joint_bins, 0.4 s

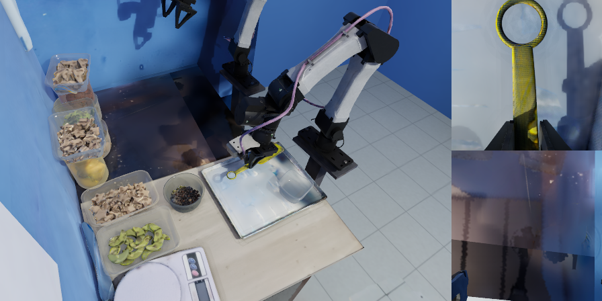R joints -13 74 90 -79 -6 -12, 275 -298 313, 46 -1 -89, 0 -100 1, 90. L joints -14 82 43 -33 -5 -14, 278 194 70, 31 2 -95, 0 -100 -2, 15. Camera 676 609 736, -40 -55 -74, -84 54 5

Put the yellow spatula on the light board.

128 128 128 128 128 128 255 128 128 128 128 128 128 0
